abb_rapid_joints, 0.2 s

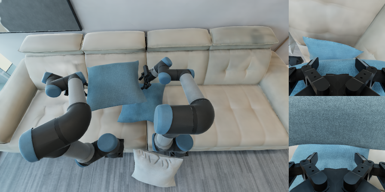R joints -182 -90 113 -105 -48 -105, 443 37 683, -8 67 -73, 99 16 3, 85. L joints -152 -91 109 -93 -130 -67, 377 425 696, 13 -66 -74, 98 19 1, 85. Camera -186 -12 1516, 53 2 -85, -1 -100 -3
T_ROB_R: MoveAbsJ [-181.9,-89.9,112.8,-104.7,-47.9,-104.8], vmax, fine, tool0;
T_ROB_R: g_MoveTo 84.6;
T_ROB_L: MoveAbsJ [-152.0,-90.6,109.1,-93.5,-130.2,-66.6], vmax, fine, tool0;
T_ROB_L: g_MoveTo 85.0;

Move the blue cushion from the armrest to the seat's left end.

T_ROB_R: MoveAbsJ [-168.9,-84.1,112.2,-119.2,-46.5,-91.2], vmax, fine, tool0;
T_ROB_L: MoveAbsJ [-140.0,-83.4,102.4,-86.5,-127.6,-54.6], vmax, fine, tool0;
